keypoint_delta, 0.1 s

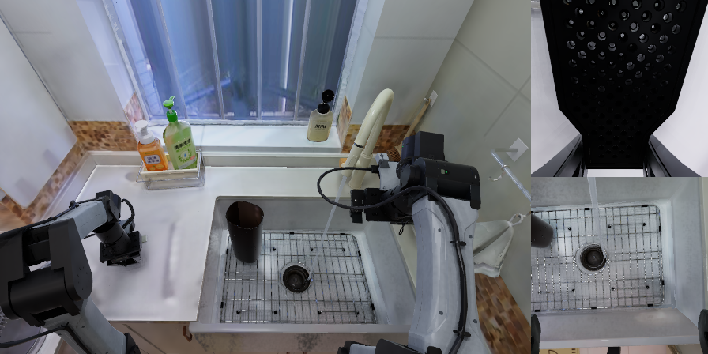R 251 499 349, -2 91 42, 100 3 -2, 98. L -390 767 358, 2 100 -4, 94 0 35, 38. Camera 801, 1 74 67, 100 -1 0

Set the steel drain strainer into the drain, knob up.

R500500500 L506496482463499494534499520
